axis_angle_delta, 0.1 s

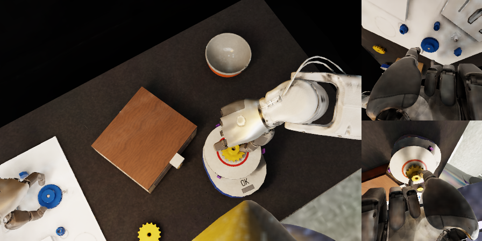R 325 -172 136, -8 3 -100, -64 -76 3, 25, tips -43 -77 194, -40 -111 198, -22 -78 99, -2 -81 93, 16 -87 81. L 467 284 65, -7 -19 -98, 94 -34 0, 50, tips -49 67 193, -47 130 199, -20 79 100, 0 81 94, 18 85 83. Camera 222 31 955, 26 -15 -95, -50 -86 0

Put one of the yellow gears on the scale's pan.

right position: 0.1 -0.1 -0.5; rotation: -0.98 0.08 -0.18 0.3; gripper: 0.0; index: 0.0 0.0 0.0; middle: 0.0 0.0 0.0; little: 0.0 0.0 0.0
left position: 0.0 0.0 0.0; gripper: 5.2; thumb: 0.0 0.1 0.0; index: 0.0 0.0 0.0
